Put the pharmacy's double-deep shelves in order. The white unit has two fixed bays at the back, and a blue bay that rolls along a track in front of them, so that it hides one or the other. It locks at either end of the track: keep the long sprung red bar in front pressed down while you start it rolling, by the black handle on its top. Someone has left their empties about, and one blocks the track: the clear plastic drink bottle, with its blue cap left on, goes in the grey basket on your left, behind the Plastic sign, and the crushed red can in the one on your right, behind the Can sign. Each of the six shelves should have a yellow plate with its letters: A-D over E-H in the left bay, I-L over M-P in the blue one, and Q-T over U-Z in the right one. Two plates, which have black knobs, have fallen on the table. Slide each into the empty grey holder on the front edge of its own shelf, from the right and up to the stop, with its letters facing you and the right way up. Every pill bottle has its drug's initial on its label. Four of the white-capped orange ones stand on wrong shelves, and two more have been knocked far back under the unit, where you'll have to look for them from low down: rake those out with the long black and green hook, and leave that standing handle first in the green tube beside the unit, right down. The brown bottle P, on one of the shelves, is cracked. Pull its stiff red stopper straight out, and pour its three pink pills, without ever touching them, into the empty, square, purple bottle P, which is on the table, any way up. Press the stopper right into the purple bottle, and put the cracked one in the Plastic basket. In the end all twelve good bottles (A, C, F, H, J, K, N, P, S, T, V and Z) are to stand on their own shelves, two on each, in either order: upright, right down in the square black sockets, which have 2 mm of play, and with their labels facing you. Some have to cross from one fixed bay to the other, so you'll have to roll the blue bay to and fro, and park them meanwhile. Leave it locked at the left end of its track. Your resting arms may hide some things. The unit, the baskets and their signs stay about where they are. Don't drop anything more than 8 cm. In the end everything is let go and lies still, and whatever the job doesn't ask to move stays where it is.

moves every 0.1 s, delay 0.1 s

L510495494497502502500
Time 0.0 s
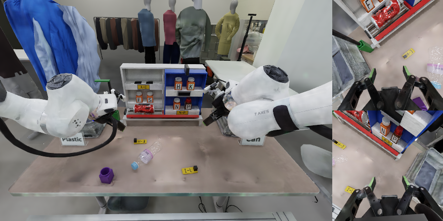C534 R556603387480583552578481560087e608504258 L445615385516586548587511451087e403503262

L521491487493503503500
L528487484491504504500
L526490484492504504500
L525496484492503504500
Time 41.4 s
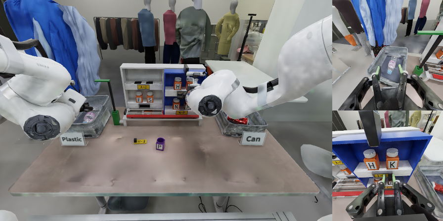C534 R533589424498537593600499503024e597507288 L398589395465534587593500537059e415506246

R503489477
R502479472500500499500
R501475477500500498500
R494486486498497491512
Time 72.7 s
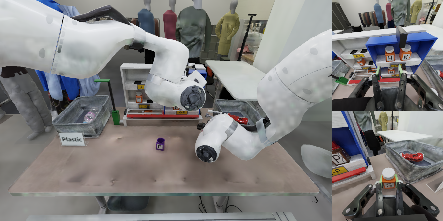C534 R570627408537535586592500461039e590511295 L520577416497536593600500504059e422515300

R501508500 L501496499
R503511499 L500498500
R502505500 Le502498496
R501503501
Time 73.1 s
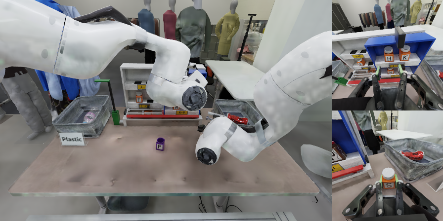C534 R571631407537535586592499461039e588512297 L520576417497535594600500504059e423515301

R500504501
R500507500
R500507500
R500505500
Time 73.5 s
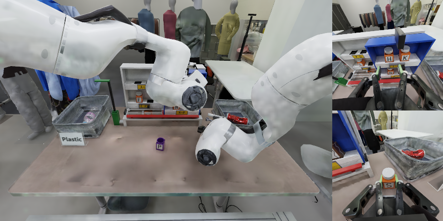C534 R571633408537535586592499461039e588512298 L520576417497535594600500504059e423515300

R499502501
hold
hold
hold
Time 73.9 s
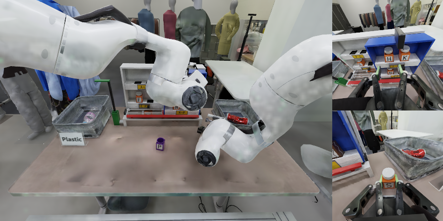C534 R571633408537534586592500461039e587513299 L520576417497535594600500503059e423515300

hold
hold
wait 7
R500501499500501500520 L500502514
R500501498500501500520 L499504527501501501500
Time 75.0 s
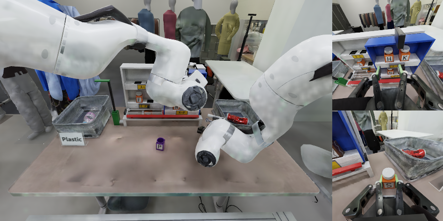C534 R571633408537534586592500461039e587513299 L520576417497535594600499504059e423516301

R500501498500501500520 L501506535
R501497500501500500513 L502506531
R496488490 L502502525
R492483479 L501502523
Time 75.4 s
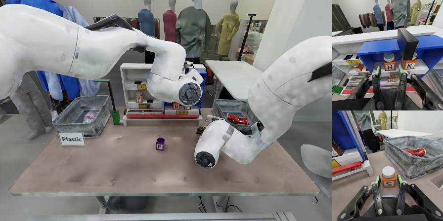C534 R570634407537534586592500460059e587512298 L520578429497534594600500503059e424520308

R492477473495497499488 L501503517
R495475477491494498488 L502502512
R501476487487491498490 L502500505500500500460
R504480491486489497500 L501500503500500500460
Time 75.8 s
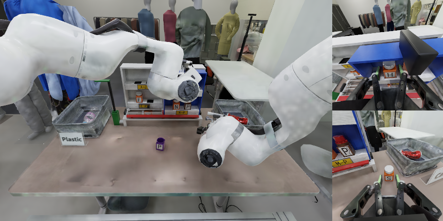C534 R567625398532541586594495467047e594507286 L520579435497534594600500503057e425524312

R506484495485488497500 L500500502500500500460
R505483496486488497500 L500501501500500500460
R505482495486489497500 L500501501500500500461
R504483494485489497500 L500501501500500500461
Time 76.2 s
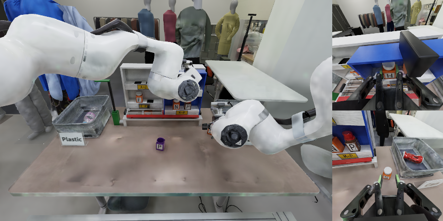C534 R568618396519557580598485487047e604504275 L520579436497534594600500503039e425524312

R504483494485488497500 L500493500500500500462
R505483495485488498500 L500485499
R505487494487491498500 L500485486
R503491494490493498500 L499493486
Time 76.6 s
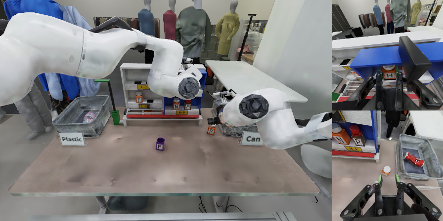C534 R570611394509572569598481507047e610503268 L520576435498534594600500503039e425523312

R503490494491493498500 L499500478
R503493495493494499500 L498499488
R505490493490492499500 L499497479
R506489491486489497500 L498497471
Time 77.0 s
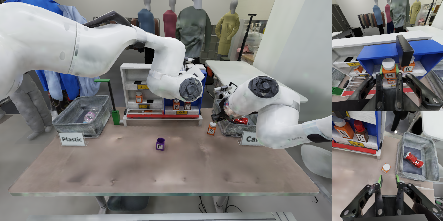C534 R571607393504579561596480519047e615504264 L521575428498534594600500502039e424519307

R507485488483488497500 L494501464
R507485488483488497500 L490502465
R508488488484488498500 L481510476
R510490488485488498500 L475516483
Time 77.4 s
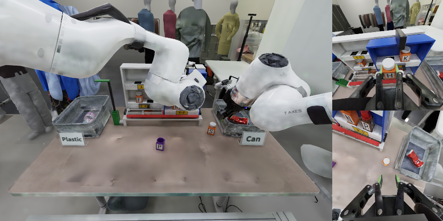C534 R574602389500591542590482540047e624505262 L518576415497534594600500503039e422514298

R510490487485487498500 L471519492
R510490486484487498500 L471518495
R510492487484488498500 L472518497
R510492487485488497500 L472518497
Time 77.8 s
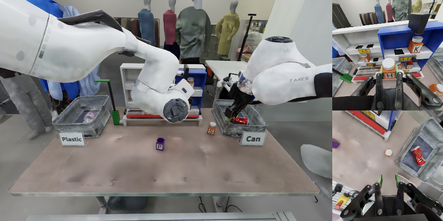C534 R579598383498598521580489559047e628506263 L507584412497535594600500503039e419511292

R510493487485488497500 L472518497
R510492487485488497500 L472518498
R506495494491493499500 L472518500
R500498499497499500500 L472518502
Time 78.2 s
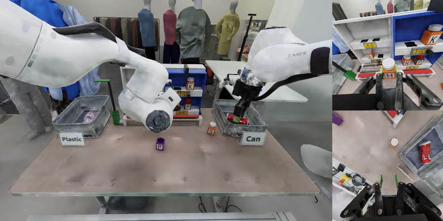C534 R584595378500600501569499572047e627506267 L495592411497534594600500503039e417509289

R498502499 L473518507
R499501499 L475518511
L480515519
L484515525
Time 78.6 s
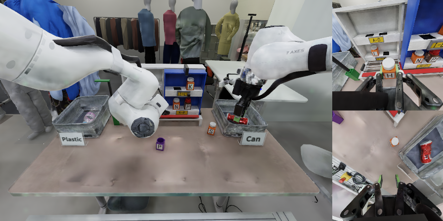C534 R584595378500600500569500573047e626506268 L484600415497534594600500503039e415509291

L490510531
L495507533e502511523
L500502520e504506512
L502500516
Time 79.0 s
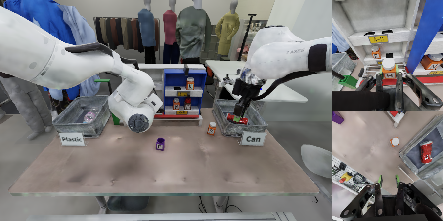C534 R584595378500600500569500573047e626506268 L480605427497534594600500503039e414513301

L501499517
L499501523
L499503514
L501500509
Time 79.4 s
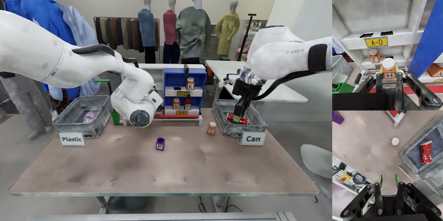C534 R584595378500600500569500573047e626506268 L480606434497534594600500503039e415516306

L501498508
L500500511
L500501509
L500499508
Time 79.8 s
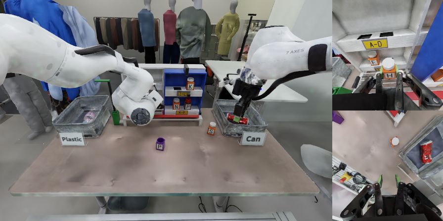C534 R584595378500600500569500573047e626506268 L480606438497534594600500503039e415518308

L500498507
L500500508
L500501507
L500500504
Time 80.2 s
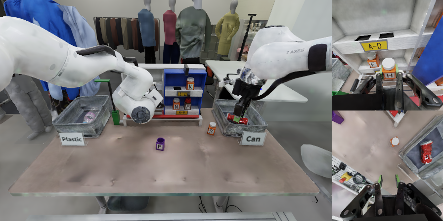C534 R584595378500600500569500573047e626506268 L480607441497534594600500503039e415519310

hold
hold
L500498500
L500498500
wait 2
